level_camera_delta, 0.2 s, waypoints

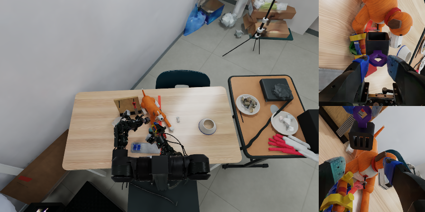R -63 1139 440, -46 12 88, 55 -74 39, 50. L -121 1109 456, 52 72 46, 63 -69 37, 24. Camera 1276, -1 89 46, 100 1 0

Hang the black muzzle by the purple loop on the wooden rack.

R527498483496504499501 L474493505497507516476
